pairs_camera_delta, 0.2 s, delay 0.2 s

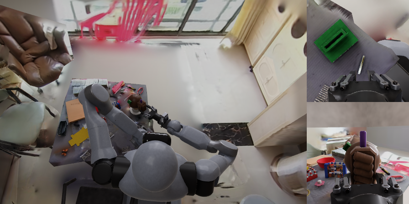R -82 43 1340, -75 -46 47, 65 -65 40, 58. L -74 345 1268, 1 50 87, 73 59 -35, 27. Camera 1291, 1 -52 -86

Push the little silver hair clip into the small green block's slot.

R: position x=+0 y=+0 z=+0 grip=-14 | L: position x=+2 y=+7 z=+4 rotation rx=-0.1 ry=+0.0 rz=-0.1 grip=+1
